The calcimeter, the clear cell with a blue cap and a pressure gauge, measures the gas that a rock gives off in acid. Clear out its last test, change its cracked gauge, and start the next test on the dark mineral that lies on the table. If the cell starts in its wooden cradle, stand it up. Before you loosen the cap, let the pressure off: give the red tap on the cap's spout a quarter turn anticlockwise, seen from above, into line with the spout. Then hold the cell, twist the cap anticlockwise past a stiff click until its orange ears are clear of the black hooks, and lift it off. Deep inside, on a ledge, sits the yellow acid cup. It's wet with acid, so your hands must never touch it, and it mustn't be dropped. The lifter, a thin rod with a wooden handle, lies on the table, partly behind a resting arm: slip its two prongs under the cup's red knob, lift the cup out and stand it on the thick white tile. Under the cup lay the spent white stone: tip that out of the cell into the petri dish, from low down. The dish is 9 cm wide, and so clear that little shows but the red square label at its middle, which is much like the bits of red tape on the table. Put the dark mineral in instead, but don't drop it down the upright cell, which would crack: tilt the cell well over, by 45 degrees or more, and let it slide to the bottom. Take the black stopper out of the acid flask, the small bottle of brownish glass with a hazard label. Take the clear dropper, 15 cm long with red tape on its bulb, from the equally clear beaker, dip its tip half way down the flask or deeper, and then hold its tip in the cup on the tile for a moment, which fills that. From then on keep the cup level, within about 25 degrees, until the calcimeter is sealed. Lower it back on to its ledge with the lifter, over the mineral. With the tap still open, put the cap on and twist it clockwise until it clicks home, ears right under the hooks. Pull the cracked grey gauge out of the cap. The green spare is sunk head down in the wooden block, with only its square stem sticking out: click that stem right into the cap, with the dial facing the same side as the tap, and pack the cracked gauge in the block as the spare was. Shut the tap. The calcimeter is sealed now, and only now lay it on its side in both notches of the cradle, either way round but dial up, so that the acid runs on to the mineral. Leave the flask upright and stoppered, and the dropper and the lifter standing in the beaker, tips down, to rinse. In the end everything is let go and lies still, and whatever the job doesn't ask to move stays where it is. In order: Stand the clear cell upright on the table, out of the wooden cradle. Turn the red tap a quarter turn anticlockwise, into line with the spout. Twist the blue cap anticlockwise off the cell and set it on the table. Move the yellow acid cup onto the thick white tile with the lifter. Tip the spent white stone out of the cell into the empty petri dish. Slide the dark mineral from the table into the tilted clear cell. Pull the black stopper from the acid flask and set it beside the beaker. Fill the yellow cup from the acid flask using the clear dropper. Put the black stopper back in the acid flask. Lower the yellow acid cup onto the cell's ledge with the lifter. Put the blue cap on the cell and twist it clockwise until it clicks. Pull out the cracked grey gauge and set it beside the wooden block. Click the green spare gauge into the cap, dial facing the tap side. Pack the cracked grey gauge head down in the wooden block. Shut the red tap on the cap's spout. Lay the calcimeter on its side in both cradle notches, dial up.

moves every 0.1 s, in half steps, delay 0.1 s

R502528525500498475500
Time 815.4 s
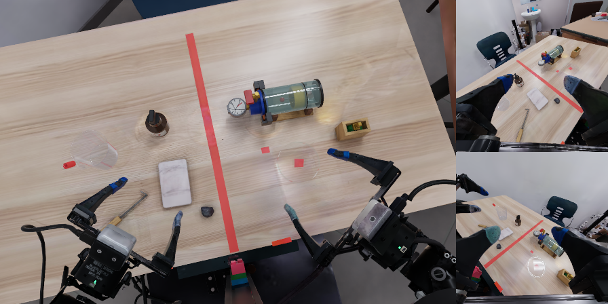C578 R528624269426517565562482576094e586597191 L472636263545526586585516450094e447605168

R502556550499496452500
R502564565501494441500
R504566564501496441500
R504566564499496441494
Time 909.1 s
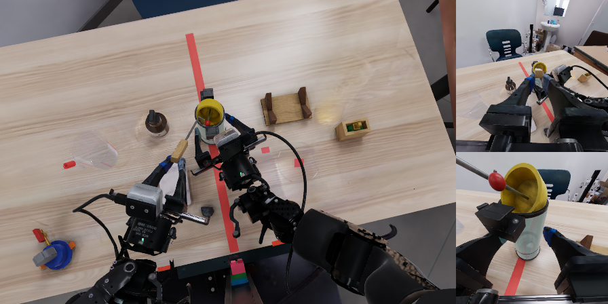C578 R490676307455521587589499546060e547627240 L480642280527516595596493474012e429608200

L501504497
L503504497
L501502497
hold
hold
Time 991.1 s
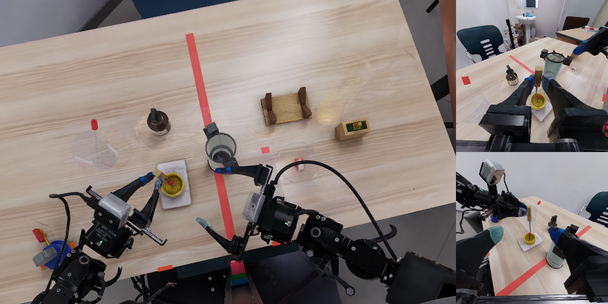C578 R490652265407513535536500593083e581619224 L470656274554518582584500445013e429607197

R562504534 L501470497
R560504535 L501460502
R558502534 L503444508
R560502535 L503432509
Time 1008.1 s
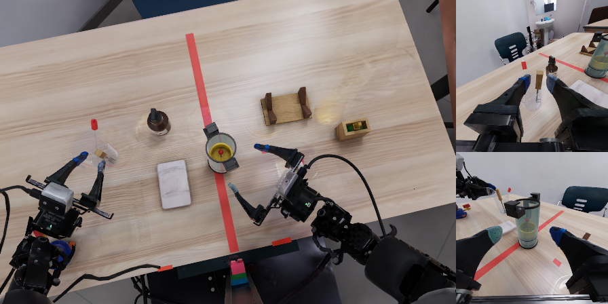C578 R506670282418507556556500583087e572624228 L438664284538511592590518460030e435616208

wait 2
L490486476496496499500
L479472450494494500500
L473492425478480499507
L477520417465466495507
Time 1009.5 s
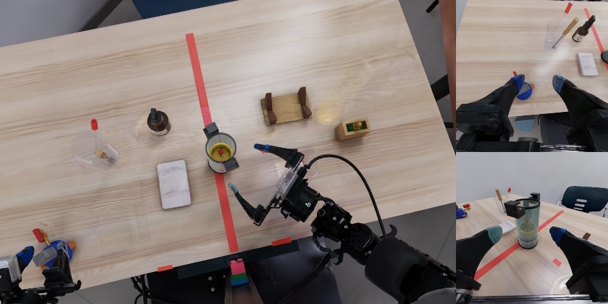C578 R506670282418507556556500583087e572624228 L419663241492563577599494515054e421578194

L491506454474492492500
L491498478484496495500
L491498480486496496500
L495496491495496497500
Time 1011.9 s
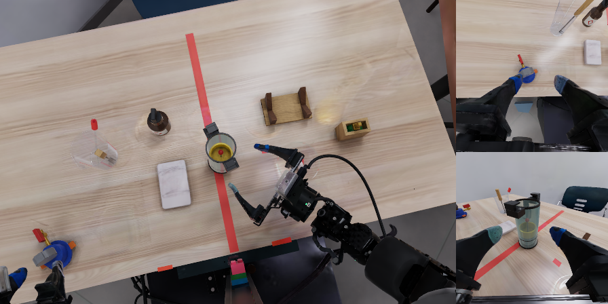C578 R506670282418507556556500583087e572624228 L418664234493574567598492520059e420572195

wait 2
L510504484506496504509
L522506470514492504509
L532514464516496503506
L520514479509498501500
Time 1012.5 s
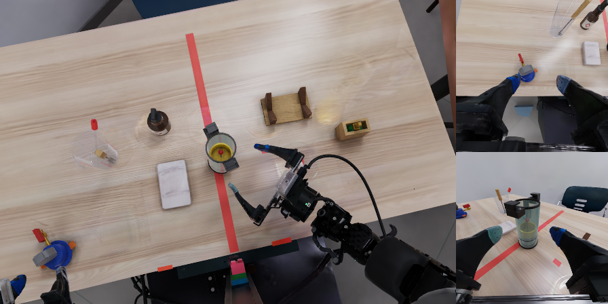C578 R506670282418507556556500583087e572624228 L420664231489568572597493521067e420574196

L506508492
hold
hold
hold
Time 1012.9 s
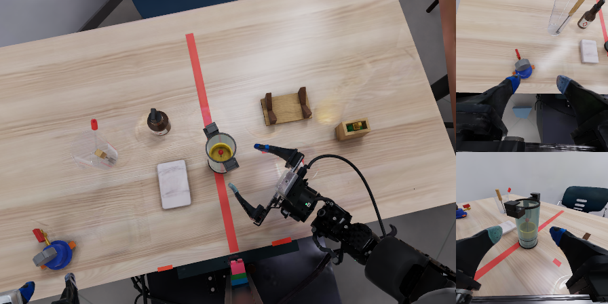C578 R506670282418507556556500583087e572624228 L422665229489567574597492522067e420577195

L503502497507496502500
L503500497503490501500
L506504494501480502500
L503504495502472506500
L505506490503462509500e526522426
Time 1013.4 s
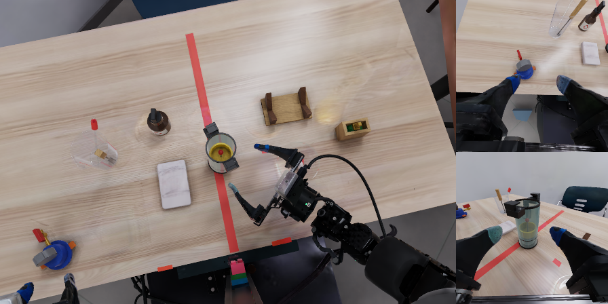C578 R506670282418507556556500583087e572624228 L422665229486564575597493524067e421579193

L497508486502456512500e532524418
L487506485498456513500
L484510495488466502500
L484516509480478492500
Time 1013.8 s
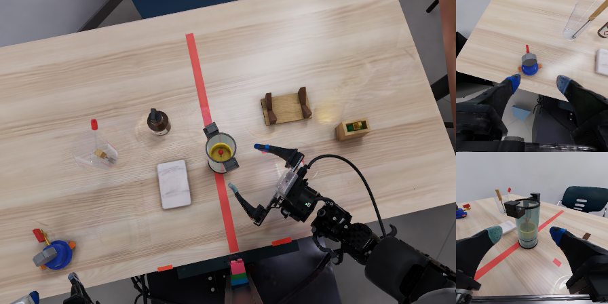C578 R506670282418507556556500583087e572624228 L422668226465564568588499547067e425583182

L483512518477486487500
L484514516475490483500
L483510518478494484500
L484508516481494487500
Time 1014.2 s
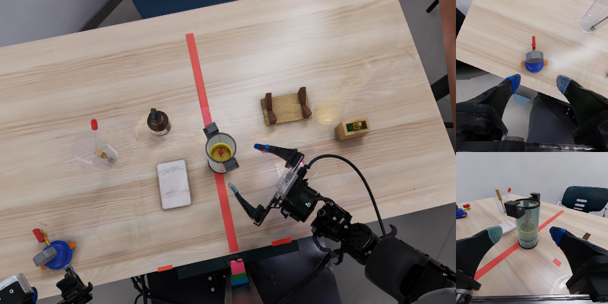C578 R506670282418507556556500583087e572624228 L418672229466579552584500554067e427583179

L487506513486496490500
L491502509494498496500
L490504508492496496500
L490508508487496492500e508516493
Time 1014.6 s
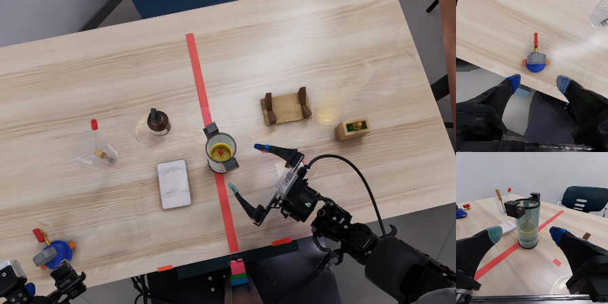C578 R506670282418507556556500583087e572624228 L417674230471586542583500556067e427584178

L485506513489496491500e507518496
L484504514491496492500
L491500509494498496500
L496498506
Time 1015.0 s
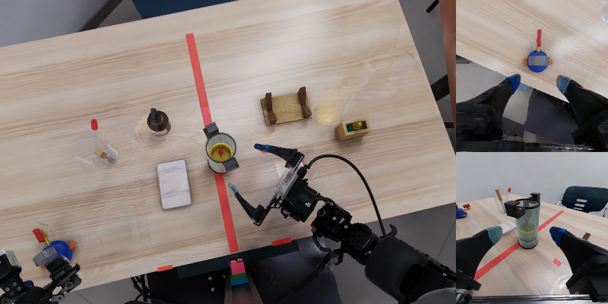C578 R506670282418507556556500583087e572624228 L415675231474590535581500558067e428586178

Le504506494
Le504506494
L499498504
L499500504
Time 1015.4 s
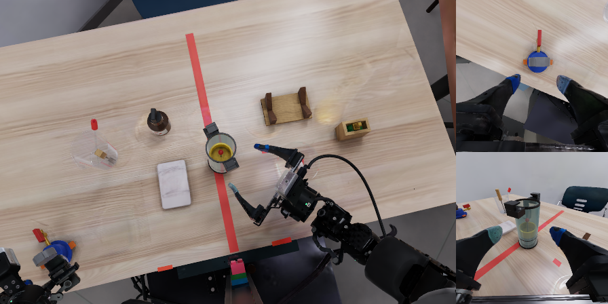C578 R506670282418507556556500583087e572624228 L415675231475591534581501558067e428586179

L499500504
hold
hold
hold
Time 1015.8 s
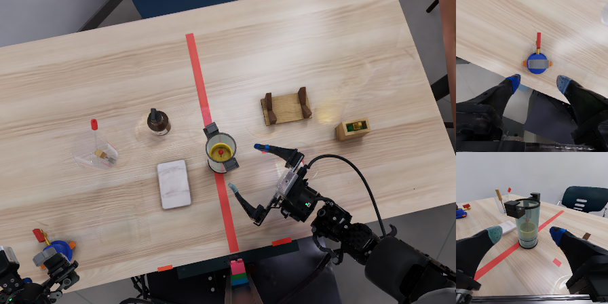C578 R506670282418507556556500583087e572624228 L415675232475590535581500558067e428587179

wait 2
L494516506
L490534514
L488542515500500500496
L490536514e522556497
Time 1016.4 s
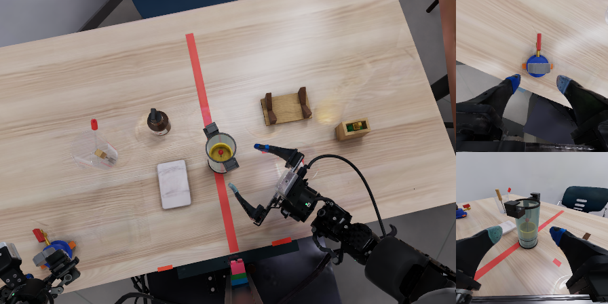C578 R506670282418507556556500583087e572624228 L413679234475590535581500558067e428591180

L491528511e525552494
L496516508
L491510509
L492512507
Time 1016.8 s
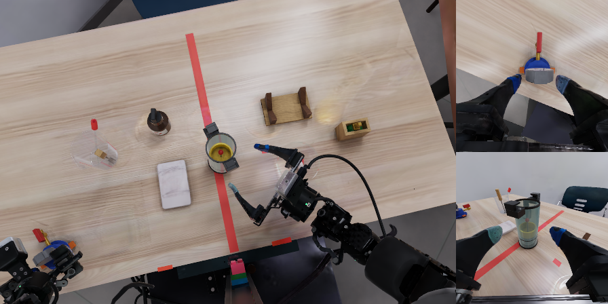C578 R506670282418507556556500583087e572624228 L412684236475590535581500558065e432599179

L497516503e516528499
L499516503e518528498
L496512508
L491510509
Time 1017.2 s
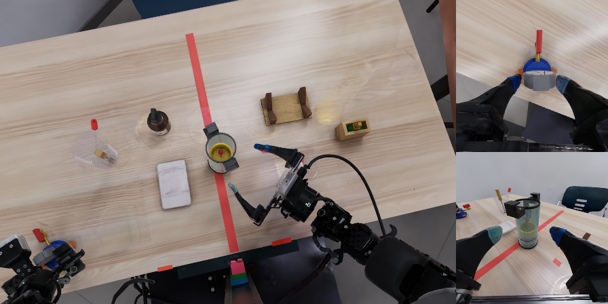C578 R506670282418507556556500583087e572624228 L411687237475590535581500558065e434603180

L494508506
L502506499499498498460
L502502499499500498460
L500500500499500498460
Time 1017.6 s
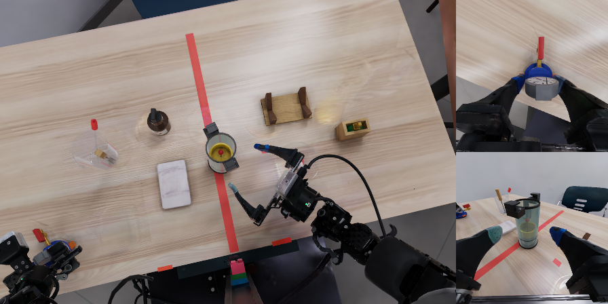C578 R506670282418507556556500583087e572624228 L410688238475590535581500558048e434604181

L500500500500500500460
L500500500500500500460
L500500500500500500460
hold
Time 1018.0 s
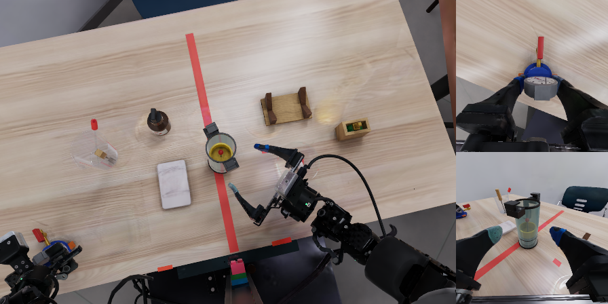C578 R506670282418507556556500583087e572624228 L410688238475590535581500558044e434604181

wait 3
R488500508 L515476508500504500490
R477502514 L528450516500508500490
R472502518 L531440523502512499490
R473504515499500498494 L537452536503516503490
R475504515499500498494 L552470542503520501490
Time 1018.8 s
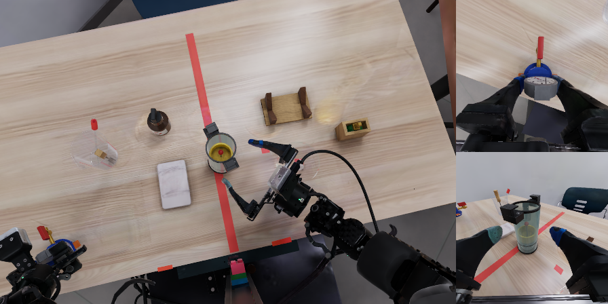C578 R503670285418506557557499582086e569625230 L416681240478591535584499555044e432600179

R473502515 L565480544502524499490
R472504516499498498495 L564478546503524501490
R472506518501498497495 L564476546503522501490
R473504515 L564476546503522501490
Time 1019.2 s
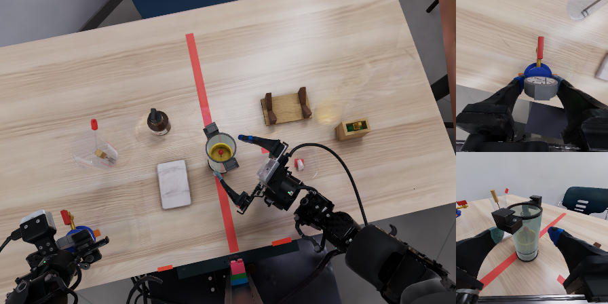C578 R497671289418507556556499583078e565626232 L429677247485591538592499540044e431600182

R484502509 L561472545504522501490
R494502502 L562468547504520501490
L561466545505520503490
L559462546507520502490
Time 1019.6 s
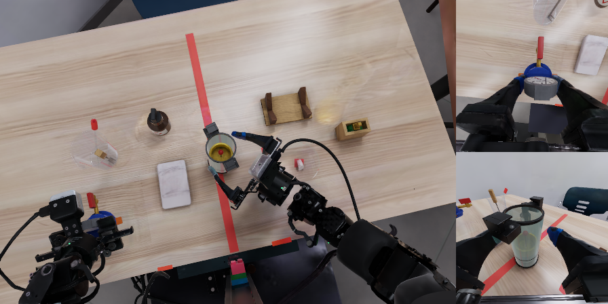C578 R496671290418507556557498582078e562627234 L439673254489591539596500528044e430603186

L561460545506520500490
L557460544507518502490
L557456544509518501490e513532525
L556452542507516502490e516534528
